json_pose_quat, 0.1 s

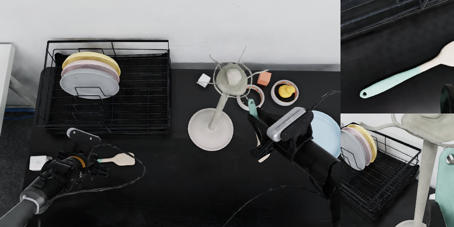R 382 -224 365, 74 55 -39, 59 -81 -3, 18. L 337 189 132, 34 -12 -93, -37 -93 -1, 0. Camera 159 -31 1052, 32 0 -95, -1 -100 0
{"right": {"position": [0.382, -0.224, 0.365], "rotation": [0.184, -0.795, -0.249, -0.521], "gripper": 0.018}, "left": {"position": [0.337, 0.189, 0.132], "rotation": [0.028, 0.966, -0.186, 0.180], "gripper": 0.000}}

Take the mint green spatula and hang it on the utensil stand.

{"right": {"position": [0.386, -0.224, 0.363], "rotation": [0.201, -0.761, -0.256, -0.561], "gripper": 0.000}}
